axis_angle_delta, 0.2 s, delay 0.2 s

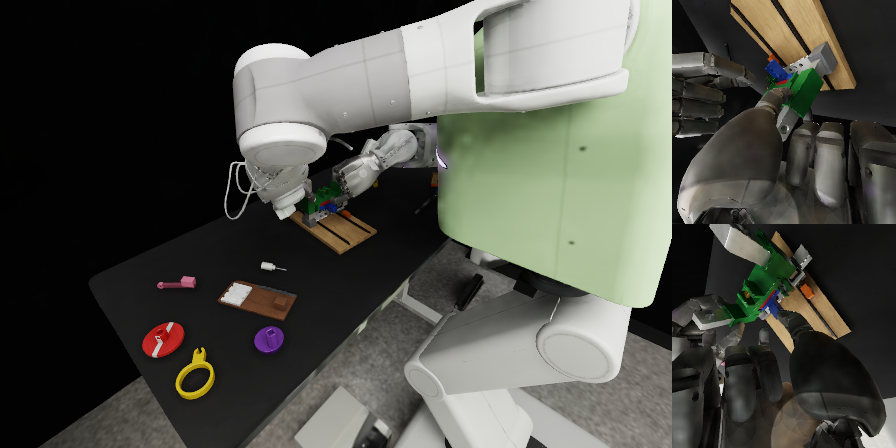R 431 11 115, 73 -5 -69, -14 -99 -8, 28, tips -46 -78 197, -43 -112 197, -24 -79 96, -4 -83 91, 16 -88 80. L 503 69 109, -8 -54 -84, 99 -12 -2, 30, tips -44 75 197, -44 115 197, -25 76 99, -5 79 94, 14 82 85. Camera -67 610 564, 53 -62 -57, -76 -65 0

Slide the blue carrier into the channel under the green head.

right position: -0.3 0.0 0.3; rotation: 0.68 0.53 0.50 0.2; gripper: 3.0; thumb: 0.0 0.0 0.0; index: 0.0 0.0 0.0
left rotation: -0.27 -0.86 0.44 0.1; gripper: 0.0; thumb: 0.0 -0.1 0.0; index: 0.0 0.0 0.0; ring: 0.0 0.0 0.0
